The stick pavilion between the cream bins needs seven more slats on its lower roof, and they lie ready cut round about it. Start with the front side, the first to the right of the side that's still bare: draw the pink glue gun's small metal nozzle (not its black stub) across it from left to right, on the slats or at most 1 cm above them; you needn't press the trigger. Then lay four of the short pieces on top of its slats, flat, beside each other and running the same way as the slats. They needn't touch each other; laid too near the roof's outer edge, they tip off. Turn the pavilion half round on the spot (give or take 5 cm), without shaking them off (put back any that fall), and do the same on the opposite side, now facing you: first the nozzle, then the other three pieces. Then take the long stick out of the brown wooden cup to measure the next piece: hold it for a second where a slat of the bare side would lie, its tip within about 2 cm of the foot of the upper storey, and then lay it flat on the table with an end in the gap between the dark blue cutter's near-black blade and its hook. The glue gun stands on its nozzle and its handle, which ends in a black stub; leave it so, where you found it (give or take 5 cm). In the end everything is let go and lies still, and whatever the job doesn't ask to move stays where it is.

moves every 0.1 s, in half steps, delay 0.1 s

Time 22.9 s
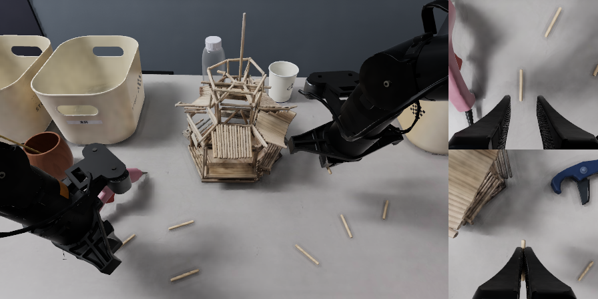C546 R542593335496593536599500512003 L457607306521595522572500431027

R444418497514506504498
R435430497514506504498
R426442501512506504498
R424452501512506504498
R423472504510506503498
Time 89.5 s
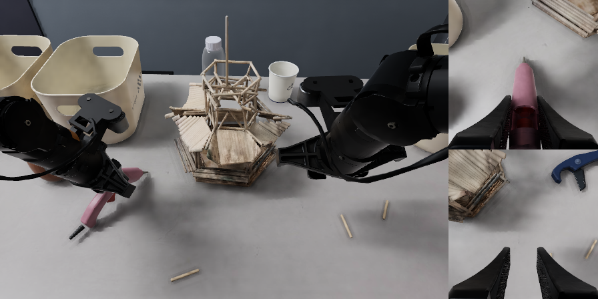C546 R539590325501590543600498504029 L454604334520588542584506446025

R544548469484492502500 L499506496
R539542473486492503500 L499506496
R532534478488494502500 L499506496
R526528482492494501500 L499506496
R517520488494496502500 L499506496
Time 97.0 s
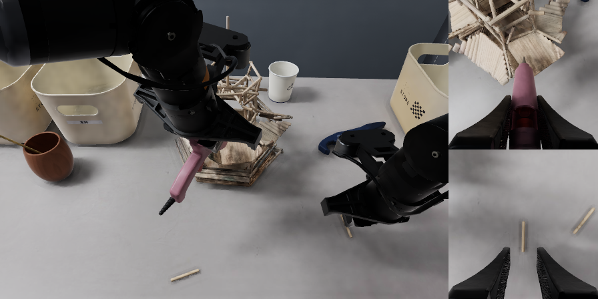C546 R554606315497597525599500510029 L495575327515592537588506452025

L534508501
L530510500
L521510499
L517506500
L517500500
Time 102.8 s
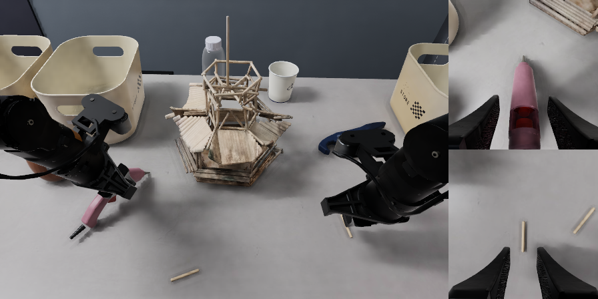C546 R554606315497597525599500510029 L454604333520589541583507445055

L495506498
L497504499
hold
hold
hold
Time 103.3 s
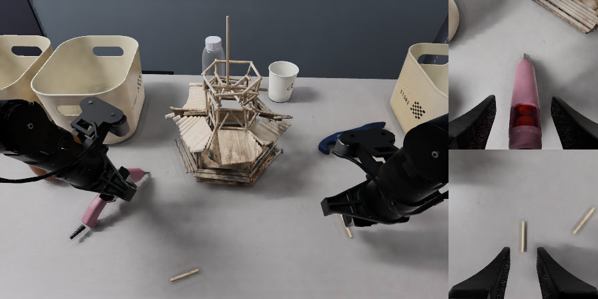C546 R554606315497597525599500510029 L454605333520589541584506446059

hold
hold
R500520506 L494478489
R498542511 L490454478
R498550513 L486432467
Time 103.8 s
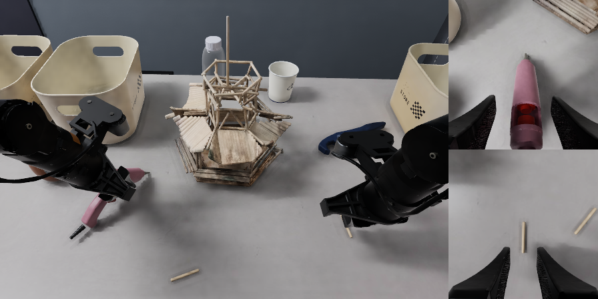C546 R554608315497597525599500510029 L453603332520589542584507446059

R499548515 L482424460
R498534513502500499500 L485436469
R499522509 L484434467498504501500
R500516506 L484430461499508503500
R501514504 L484432461499512503500
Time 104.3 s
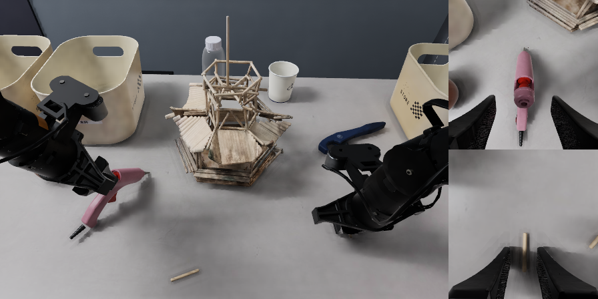C546 R553616317497597525600500510029 L450591326520589541584507446059

R501508504 L510460452499520503500
R501508502 L535488443496526501500
R500508500 L552504437494530500500
R500508500497498499471 L559520434492532501467
R502508499497500499471 L563528437492534501467
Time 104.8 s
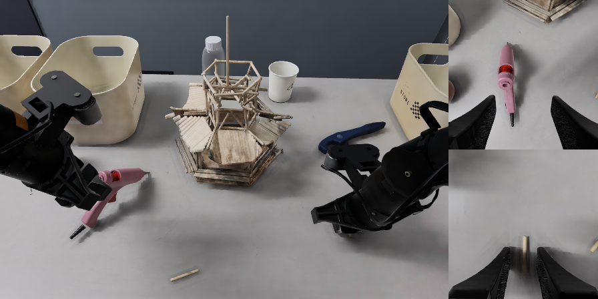C546 R553616318497597526600500510022 L454586316523590537575508435052

R501508497497500499485 L561532444494532500481
R501506496 L564534452495532498500
R501506496 L565540456495532498500
R501506496 L567544455493532498500
R501506496 L547530471496522499500
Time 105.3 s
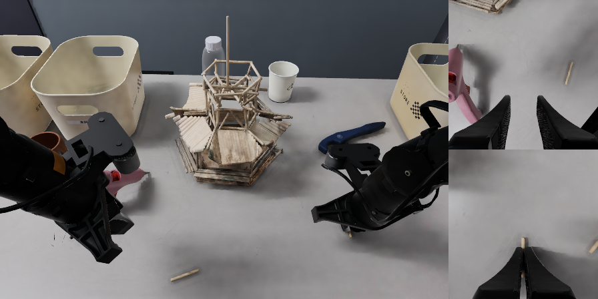C546 R554616318497596526600500509003 L466593306530592527558505419027

R501506497 L546530469497520499500
R501506496 L555534464497524499500
R501506496 L560540455495528498500
R499482492 L559546456496528499500
R498458488 L556550459496526499500
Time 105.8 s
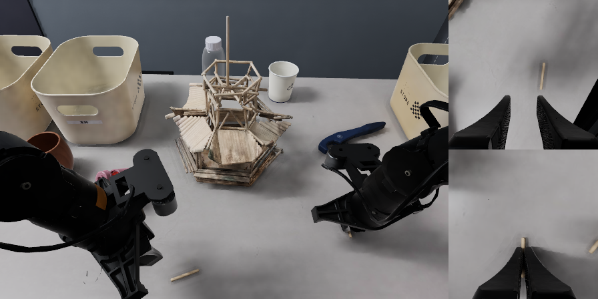C546 R554616318497596526600500509003 L476602298533593519544503410027

R483436495501500502498 L537532474498516501500
R467416509506498506498 L521514486497508499500
R458412519511498507498 L509502495
R445416519512498509498 L505500496
R438424516509502507498 L505498496
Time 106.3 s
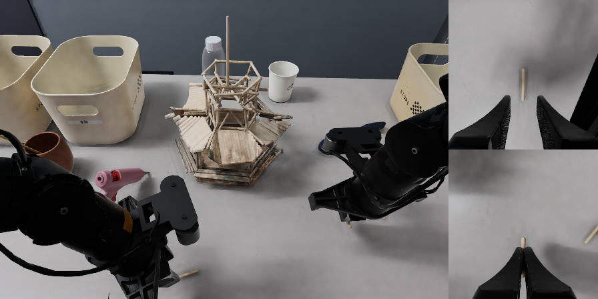C546 R549606318496596526599502510003 L481607294534593514535501407027

R431426514509502507498 L504498499
R450442509506502506498 L504498499
R451440511508502506498
R446434511508502506498
R435424515511502507498
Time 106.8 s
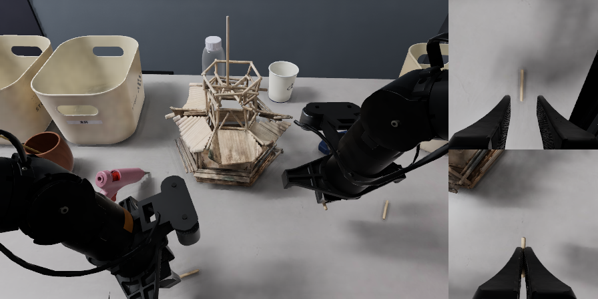C546 R537596320493596529599505509003 L482607294534593514535501406027

R451438511509502507498
R452438509508502506498
R448434508508502506498
R438426509510502505498
R456444507508502504498
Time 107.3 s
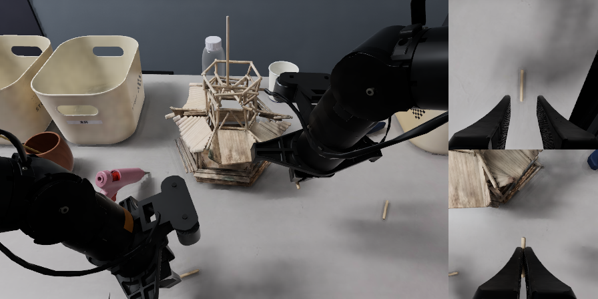C546 R525585322489594533599508509003 L482607294535593514535501406027

R451458511506502504498
R441466519505504502498
R426462524506504504498
R445468519506504504498
R454484531508504499498
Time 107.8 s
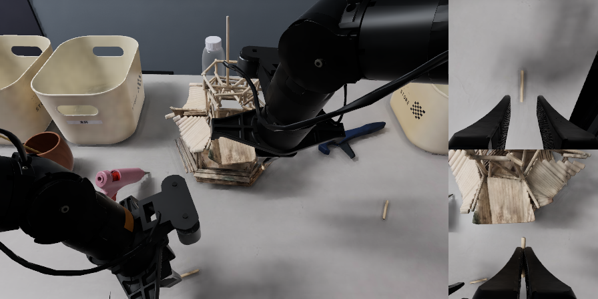C546 R512580325487592536599511507003 L482607294535593514535501406027

R459496540511504494498
R461500546512502492498
R468498541512502492498
R478490529509502495498
R487490524509502497498
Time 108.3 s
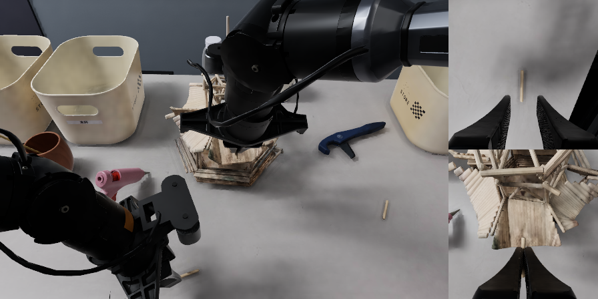C546 R504582333492591541600506506003 L482607294535593514535501406027

R491492522509500497498
R493494522509500497498
R491492522509498497498
R488488521510498499498
R488488521510498499498
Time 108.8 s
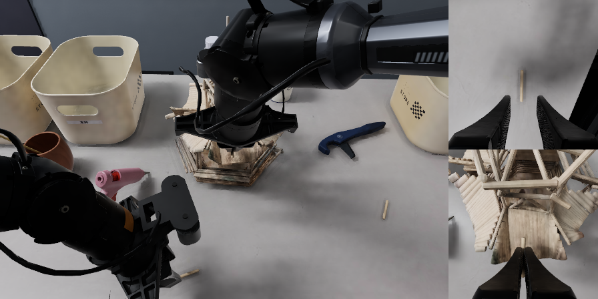C546 R503585336496590544600502506003 L482607294535593514535501406027

R488488521510498499498
R488486519511498500498
R490482514509500501498
R491478510507500502498
R494478506505500502498
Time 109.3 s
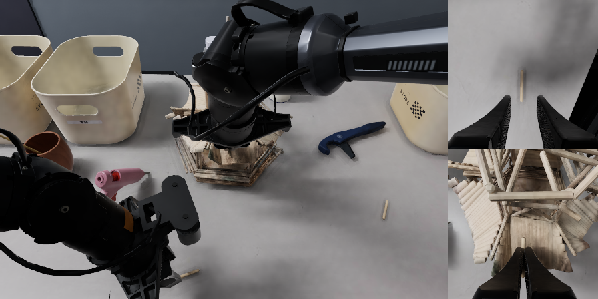C546 R502587339498589546600499507003 L482607294535593514535501406027

R496478506
R498478505
R498478505
R499482504
R501486502
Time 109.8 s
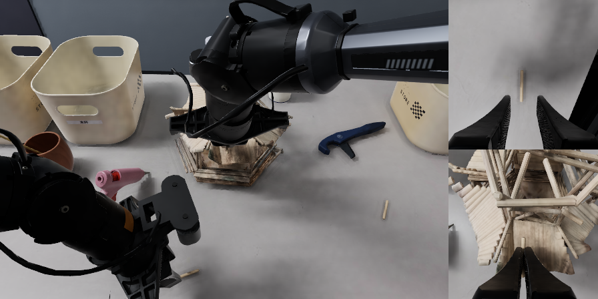C546 R501586339497588547600500507003 L482607294535593514535501406027

R500488500
R500490500
R500492500
R500496500
hold
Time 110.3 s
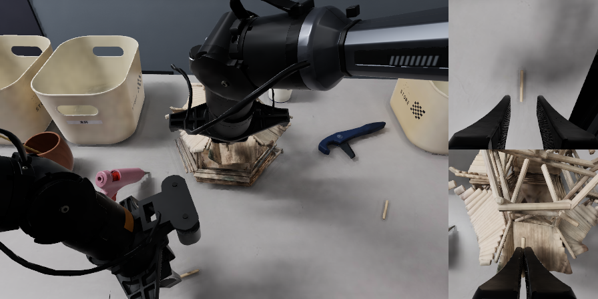C546 R501585339497588548600500506003 L482607294535593514535501406027

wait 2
R500508506
R500514511
R498516513
R495520515
R497522516
R499524515
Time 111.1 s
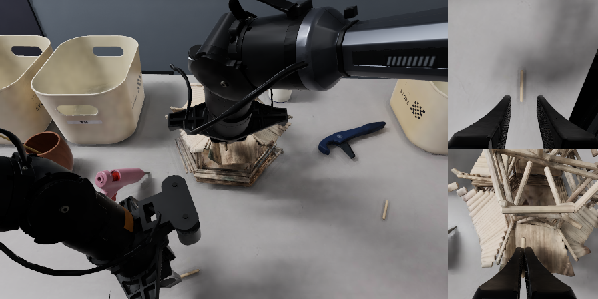C546 R500585340497588548600500507003 L482607294535593514535501406027

R499526515
R500526513
R500522511
R501518510
R503516508
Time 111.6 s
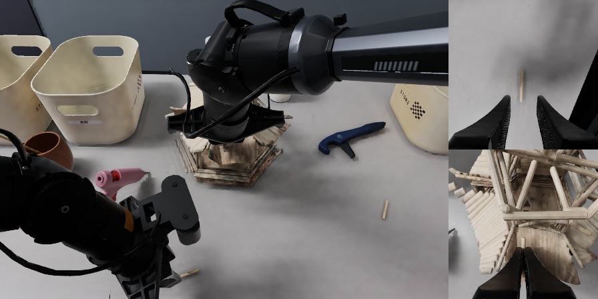C546 R500587341496587549600500508003 L482607294535593514535501406027

R503516508
R503514508
R503514508
R502512506
R501506504
hold
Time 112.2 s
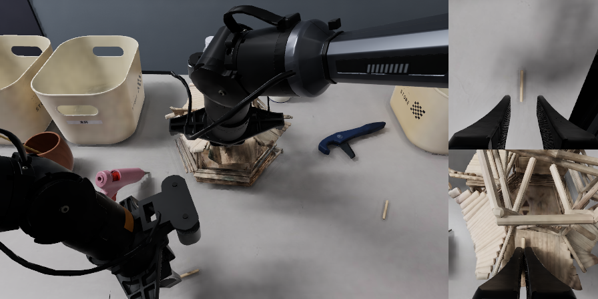C546 R500589342497588548600500507003 L482607294535593514535501406027

hold
hold
hold
R499500498500498500514 L506520504
R500500500500498500508 L513540508
R500502500 L517550513
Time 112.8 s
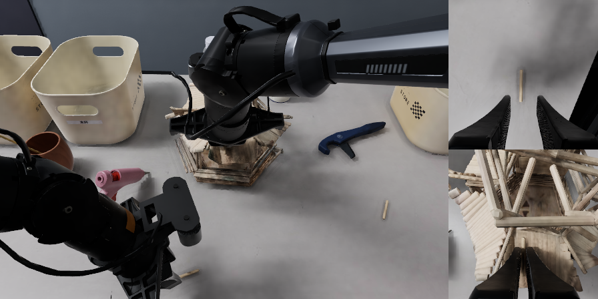C546 R500589342497588548600500507009 L482608294534593512535500406027

R501502497 L519552512
R502488493 L512542511
R503476490 L506532506
R505462477 L501518504
R507448466 L497510503
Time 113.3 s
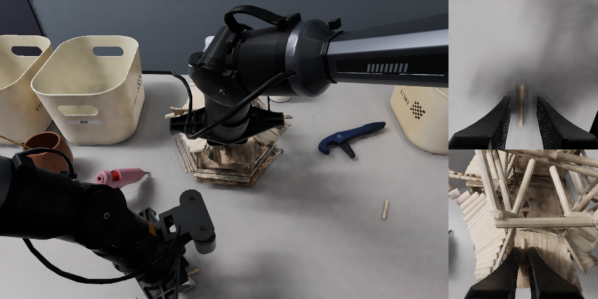C546 R500588342497588548600500507011 L486616296536593513535500406027

R526446453499504503500 L493510498501498504474
R543452442497508503500 L491510499499498504474
R545468448496508501500 L490510495499498504489
R558484454494512502515 L492510494
R570496458494514502516 L492510494
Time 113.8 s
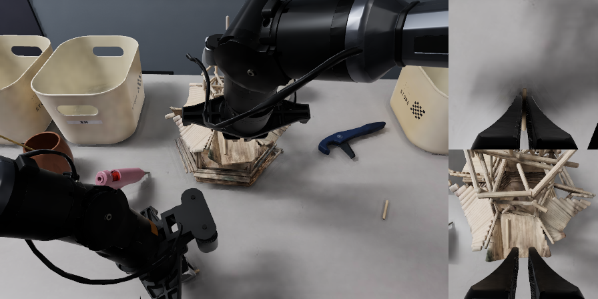C546 R507579335497588548600501504014 L487616297536592514536501407003

R577500460494516502508 L492510494
R581510471494518502500 L492510494
R580518480494520502500 L492510494
R579524485494520502500 L492510494
R577530490494520502500 L488494496
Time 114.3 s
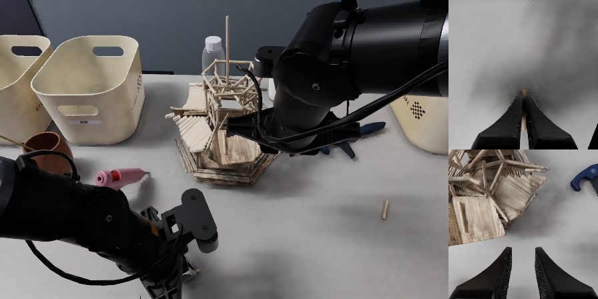C546 R523582329503589545600500492025 L487616297536592515536501407003

R575536490497520503500 L483478495499498503499
R573538491497520503500 L482466496499496503499
R573540491497520503500 L494456508499486498499
R576538492499518503500 L509452526502478495499
R575536490499518503500 L520448539506472492499
